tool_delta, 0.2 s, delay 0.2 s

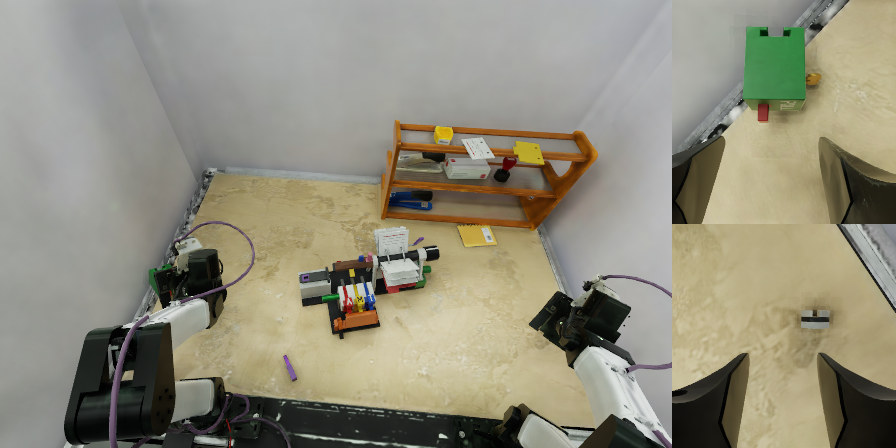R 518 749 282, 40 72 57, 76 8 -64, 55. L -386 755 373, -75 46 48, 66 41 63, 77. Camera 819, 1 79 62, 100 -2 0

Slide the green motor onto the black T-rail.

R491522503493502495499 L501500500500500500501
